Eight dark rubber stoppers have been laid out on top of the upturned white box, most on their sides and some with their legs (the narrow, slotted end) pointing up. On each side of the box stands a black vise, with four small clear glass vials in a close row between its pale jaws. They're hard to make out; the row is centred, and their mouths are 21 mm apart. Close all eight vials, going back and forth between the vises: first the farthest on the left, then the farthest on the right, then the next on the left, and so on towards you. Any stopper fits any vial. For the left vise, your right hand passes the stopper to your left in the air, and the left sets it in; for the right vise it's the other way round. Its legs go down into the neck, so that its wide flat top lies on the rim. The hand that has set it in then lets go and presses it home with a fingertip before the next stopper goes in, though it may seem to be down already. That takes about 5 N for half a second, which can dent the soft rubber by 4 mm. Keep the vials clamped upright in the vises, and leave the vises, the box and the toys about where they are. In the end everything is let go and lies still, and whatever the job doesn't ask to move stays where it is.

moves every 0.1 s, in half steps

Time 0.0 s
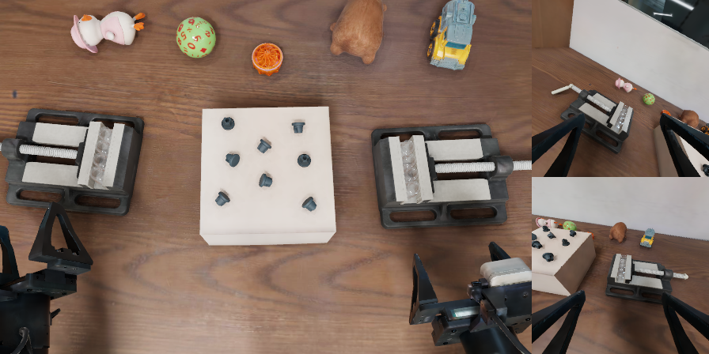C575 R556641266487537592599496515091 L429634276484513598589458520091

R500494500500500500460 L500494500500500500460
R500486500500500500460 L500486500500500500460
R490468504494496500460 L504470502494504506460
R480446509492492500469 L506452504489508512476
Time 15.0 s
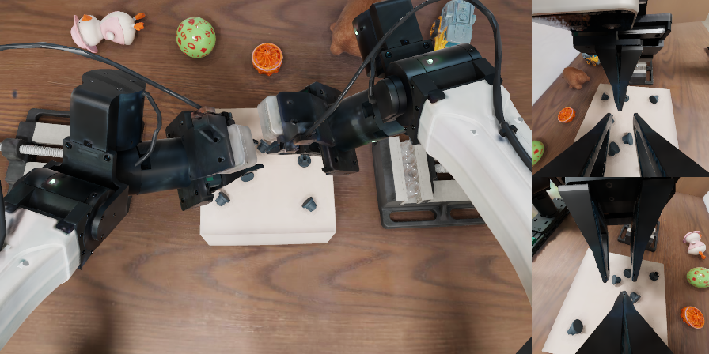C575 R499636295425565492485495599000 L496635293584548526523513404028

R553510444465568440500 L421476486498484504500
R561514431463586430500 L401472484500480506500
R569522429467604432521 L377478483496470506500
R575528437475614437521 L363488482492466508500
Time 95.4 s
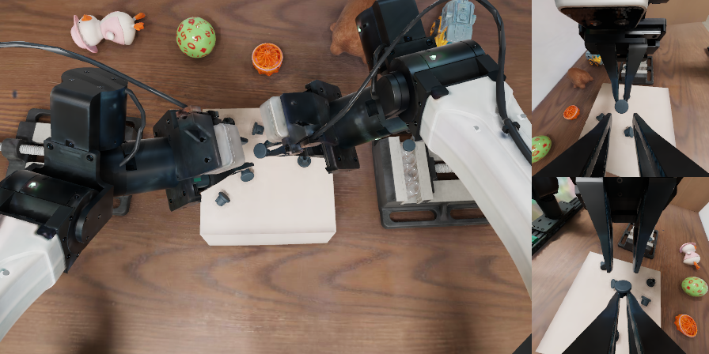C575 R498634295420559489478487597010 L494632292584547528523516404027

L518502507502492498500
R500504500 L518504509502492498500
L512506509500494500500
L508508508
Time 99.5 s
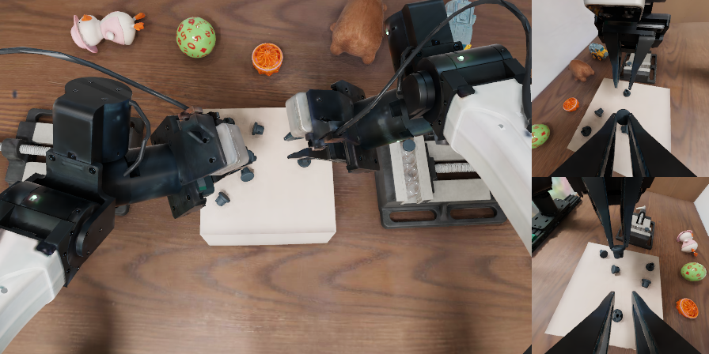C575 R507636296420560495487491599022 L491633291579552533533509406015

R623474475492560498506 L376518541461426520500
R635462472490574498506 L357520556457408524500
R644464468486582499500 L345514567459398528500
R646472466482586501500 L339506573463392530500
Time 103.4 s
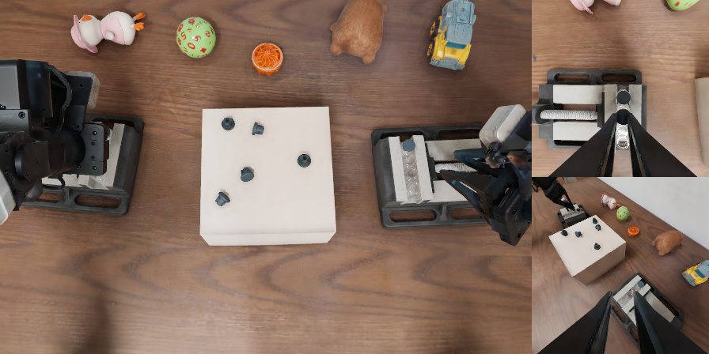C575 R551628290439562550564502576027 L437659306504590543600500491015

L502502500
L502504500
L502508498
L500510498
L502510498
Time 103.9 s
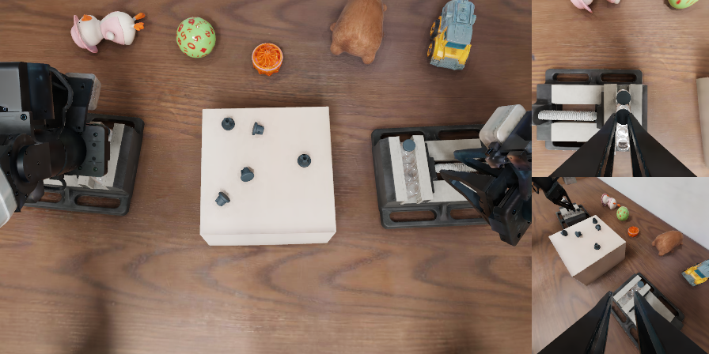C575 R551628290439562550564502576027 L437660306504590543600500491015

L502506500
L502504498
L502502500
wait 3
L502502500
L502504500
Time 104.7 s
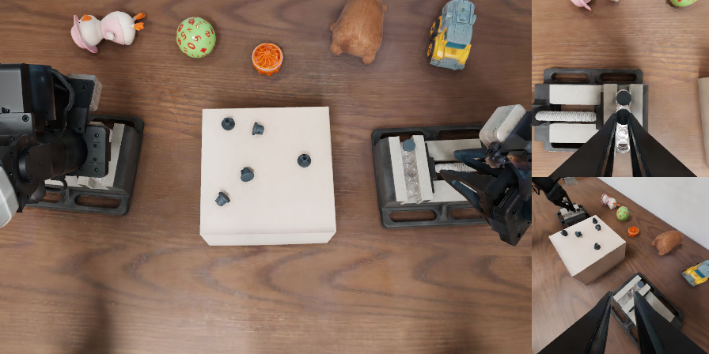C575 R551628290439562550564502576027 L437661306504590543600500491015

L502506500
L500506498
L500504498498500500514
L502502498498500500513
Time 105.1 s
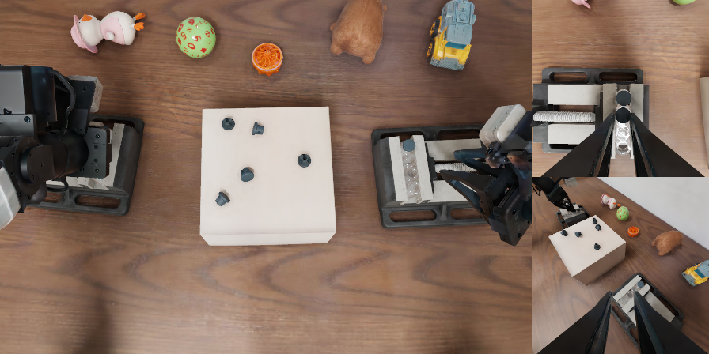C575 R551628290439562550564502576027 L437662306504590543600500491024

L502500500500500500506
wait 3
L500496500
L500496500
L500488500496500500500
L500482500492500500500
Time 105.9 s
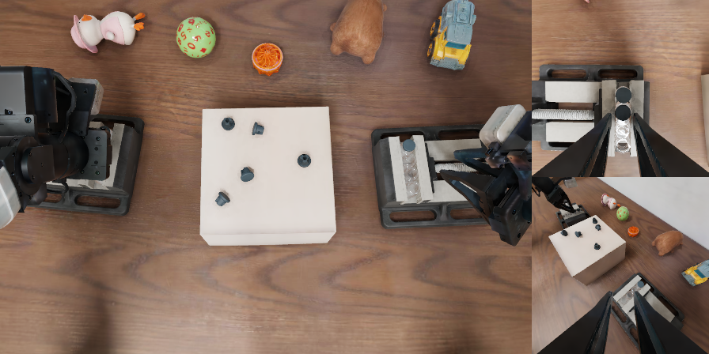C575 R551628290439562550564502576027 L437663304504592539600500491028

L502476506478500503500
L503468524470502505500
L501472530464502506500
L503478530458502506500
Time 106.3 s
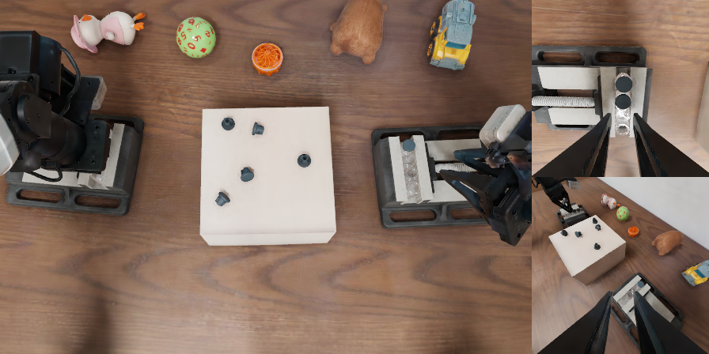C575 R551628290439562550564502576027 L437661302502599514600499491028

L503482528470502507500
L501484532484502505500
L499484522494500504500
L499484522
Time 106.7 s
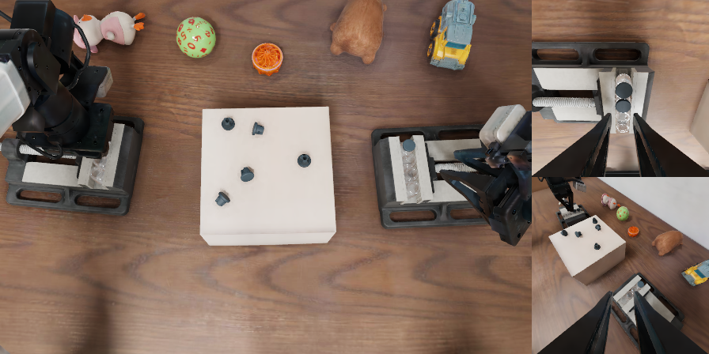C575 R551628290439562550564502576027 L437660304500600501600500491028

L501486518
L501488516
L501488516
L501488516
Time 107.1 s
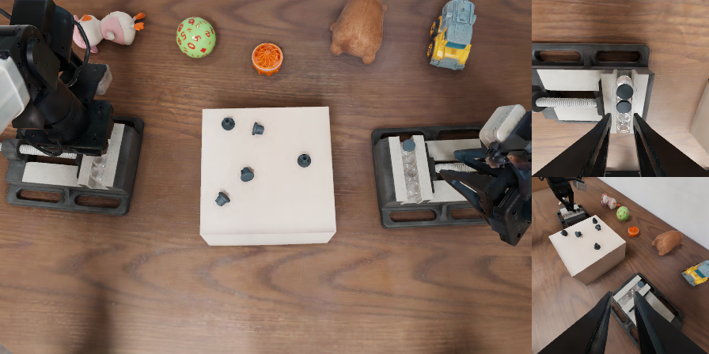C575 R551628290439562550564502576027 L437660305500600501600500491028

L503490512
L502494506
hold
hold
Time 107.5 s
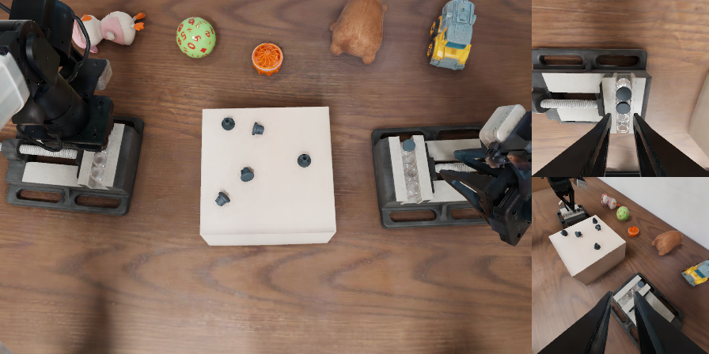C575 R551628290439562550564502576027 L437659306500600502600501491028

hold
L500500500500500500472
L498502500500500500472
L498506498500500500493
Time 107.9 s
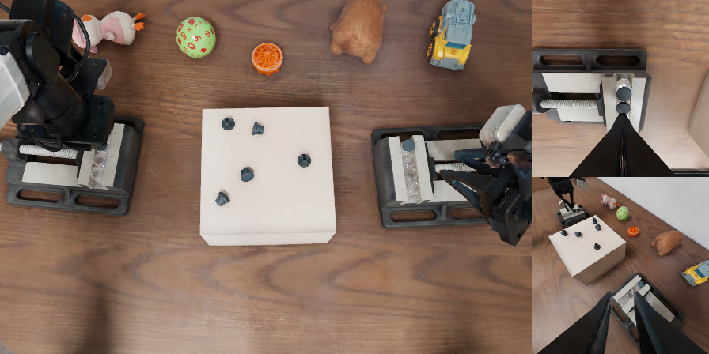C575 R551628290439562550564502576027 L437659306500600502600501491000

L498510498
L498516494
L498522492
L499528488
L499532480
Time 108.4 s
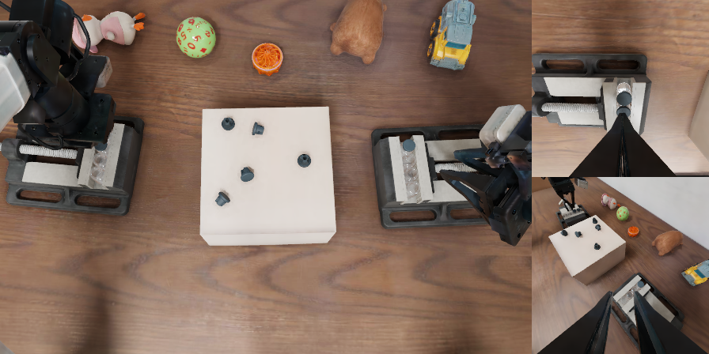C575 R551628290439562550564502576027 L437660307500600504600501491000

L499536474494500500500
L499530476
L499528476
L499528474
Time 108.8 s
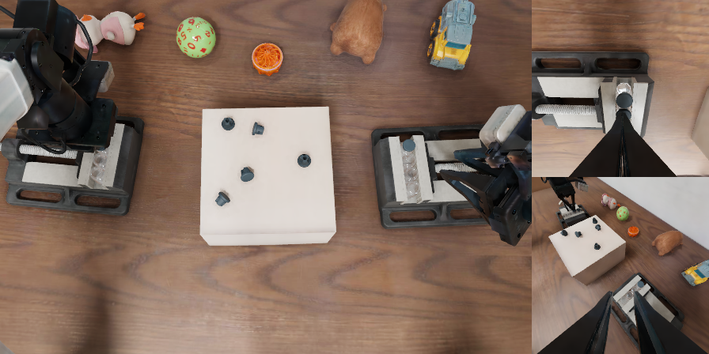C575 R551628290439562550564502576027 L437661306500600504600501491000

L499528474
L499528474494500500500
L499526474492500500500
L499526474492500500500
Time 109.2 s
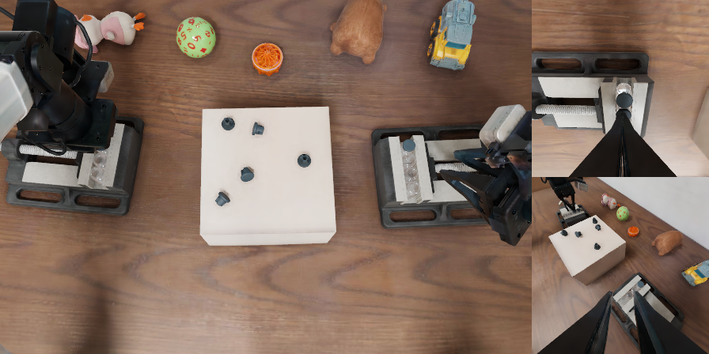C575 R551628290439562550564502576027 L437661306500600505600501491000

L499526474492500500500
L499528474492500500500
L499528474492500500500
L499526474492500500500
L499526474492500500500
L499526474492500500500
L499526474492500500500
L499526474492500500500
L499528474492500500500
L499518480492500500500
L499508484492500500500
L499478488492502500500
L500450494
L516420497504508498500
L530404495514516497500
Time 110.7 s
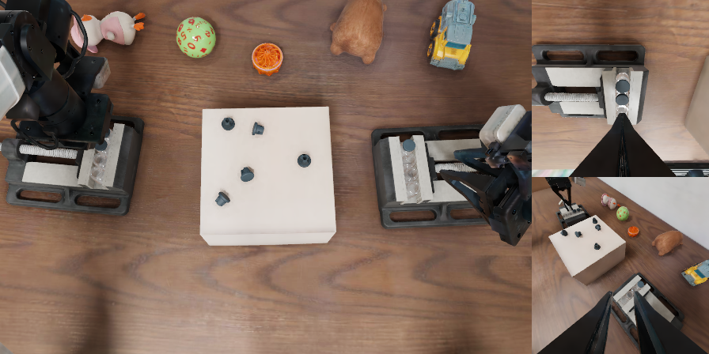C575 R551628290439562550564502576027 L438655304500600499599500490000

L563410473520532495521
L590410462530544491521
L615436437533558487514
L626472417529564485500
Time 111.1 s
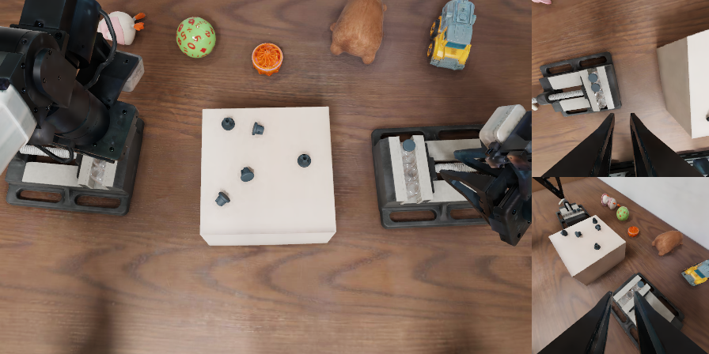C575 R551628290439562550564502576027 L453642298503599515595502467021

L630494408523568483500
L630500408521568483500
L612504417519560483500
L593508426515552485500
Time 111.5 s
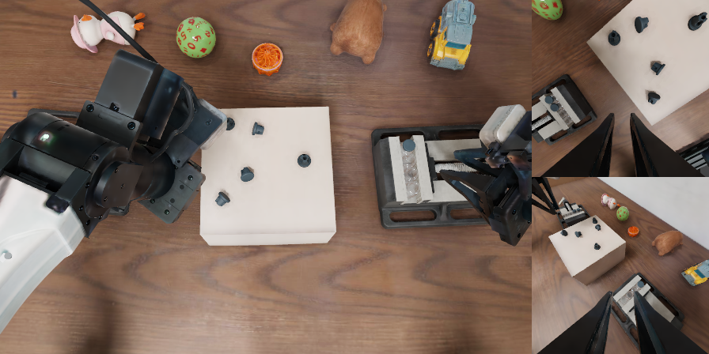C575 R551628290439562550564502576027 L474641286518595525578502437021

L561518445509538488500
L538524462504526492500
L517522473502516494500
L507516478500510496500
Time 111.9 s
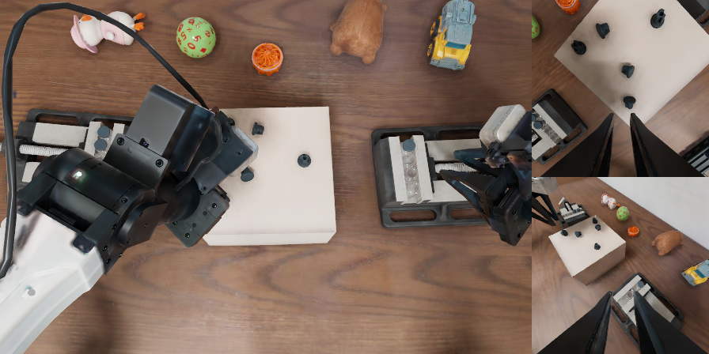C575 R551628290439562550564502576027 L481644282523594525570502429021

L503510482500508496500
L503506484500506496500
L501506482500506496500
L501506482500506496500
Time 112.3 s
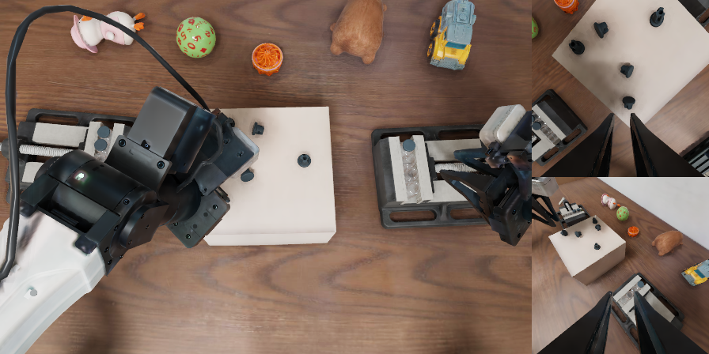C575 R551628290439562550564502576027 L481644282523594525570502429021

L501506484500506496500
L501504484500506496500
L501502488
L502500492
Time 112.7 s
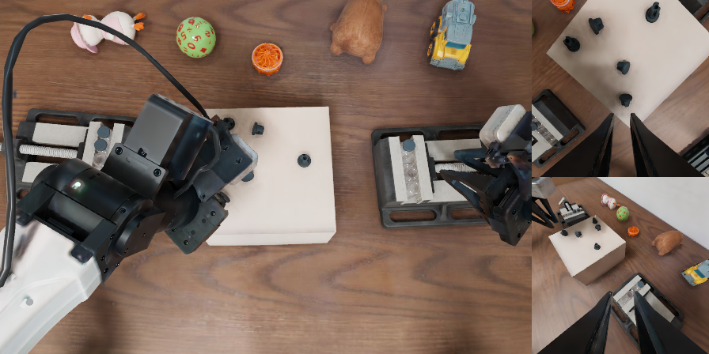C575 R551628290439562550564502576027 L481645280525593525569501427021

L502500496
hold
hold
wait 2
L502504500
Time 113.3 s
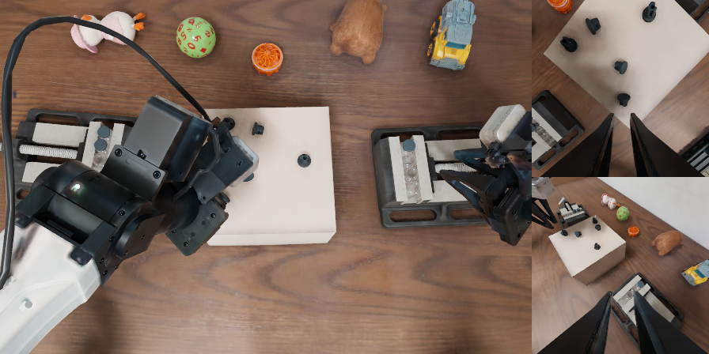C575 R551628290439562550564502576027 L481645280526593525568501427021

L502506500
L506516502
L506524504
L506532502
